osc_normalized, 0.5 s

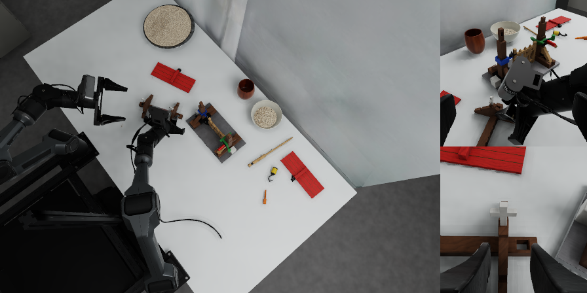R 367 164 51, 66 39 -65, 52 -85 2, 34. L 246 230 245, 72 -57 -39, -63 -78 -2, 99. Camera 259 -277 1132, 16 20 -97, 77 -64 0

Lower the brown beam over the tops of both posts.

[0.000, -0.004, 0.000, 0.000, 0.000, 0.000, 0.32, -0.003, 0.001, -0.001, 0.000, -0.004, -0.001, -1.00]
